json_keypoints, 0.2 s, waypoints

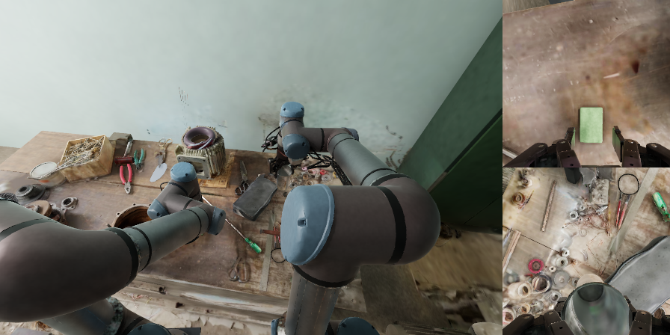R 582 -143 178, 0 0 -100, -26 97 0, 68. L 437 210 56, 0 0 -100, 35 94 0, 50. Camera -56 7 905, 68 -2 -73, -3 -100 0
{"right": {"points": [582.3, -143.3, 298.5, 593.2, -185.7, 178.3, 570.2, -100.3, 178.6]}, "left": {"points": [437.2, 210.6, 175.6, 449.7, 243.3, 55.5, 424.9, 177.5, 55.6]}}

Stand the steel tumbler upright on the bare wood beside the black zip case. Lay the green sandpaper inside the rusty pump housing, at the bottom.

{"right": {"points": [576.3, -33.8, 299.6, 580.0, -57.4, 179.5, 571.5, -9.5, 179.7]}, "left": {"points": [436.5, 208.1, 135.9, 449.5, 240.7, 15.9, 423.5, 175.2, 15.9]}}
